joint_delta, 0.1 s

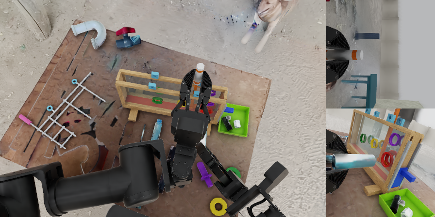R joints -9 -52 57 -112 -101 -3 -2, 376 -25 86, 57 74 -36, 9 -49 -86, 28. L joints -14 20 -55 -113 19 11 69, 498 51 255, 99 17 0, 17 -99 0, 18. Camera 151 5 845, 37 15 -92, 37 -93 0

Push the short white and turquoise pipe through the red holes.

R485513494515489510503472 L500500500500500500500482
